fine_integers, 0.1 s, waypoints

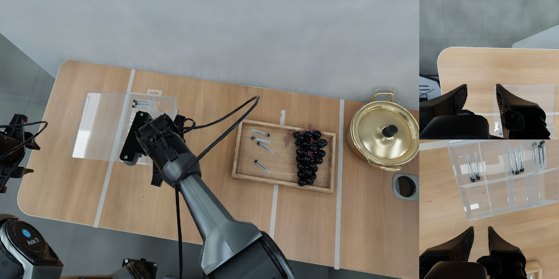R 297 131 70, 6 6 -100, 99 -14 5, 25. L 224 446 106, 3 3 -100, 100 6 3, 49. Camera 165 8 750, 27 5 -96, 18 -98 0
29714,13062,6972,-23645,-20510,-1375,2516,22393,44559,10640,-21539,-22803,-688,4929

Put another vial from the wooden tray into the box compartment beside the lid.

30573,6636,7111,-24274,-19847,-1330,2592,22397,44581,10620,-21550,-22869,-731,4956
